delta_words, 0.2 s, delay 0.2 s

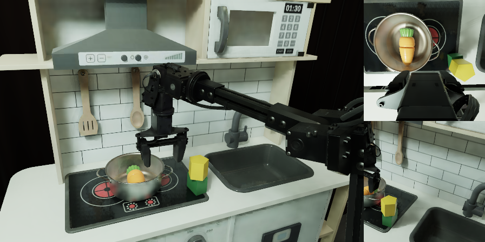R -28 258 451, -1 100 3, 94 0 35, 50. Camera 358, 1 38 93, 100 -4 0

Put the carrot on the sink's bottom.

R left 37 down 10 away 16 tipnear 1 cw 1
